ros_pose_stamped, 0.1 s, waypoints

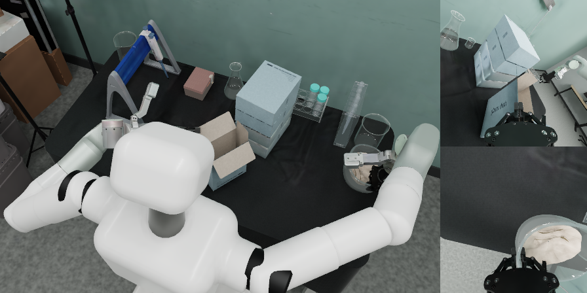R 506 -415 99, -1 17 -98, 93 35 5, 9. L 393 140 226, 63 -72 -29, -37 -61 70, 1. Camera -250 -233 1255, 50 23 -83, 42 -91 0
right_pose: {position: {x: 0.5061, y: -0.4154, z: 0.0988}, orientation: {x: -0.565, y: -0.821, z: -0.069, w: 0.054}}
right_gripper: {position: 0.0093}
left_pose: {position: {x: 0.3925, y: 0.1403, z: 0.2255}, orientation: {x: 0.804, y: -0.014, z: 0.398, w: 0.442}}
left_gripper: {position: 0.0006}

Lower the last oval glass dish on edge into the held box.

right_pose: {position: {x: 0.5062, y: -0.4053, z: 0.1228}, orientation: {x: -0.588, y: -0.800, z: -0.095, w: 0.066}}
right_gripper: {position: 0.0000}
left_pose: {position: {x: 0.3925, y: 0.1401, z: 0.2258}, orientation: {x: 0.807, y: -0.014, z: 0.394, w: 0.439}}
left_gripper: {position: 0.0000}
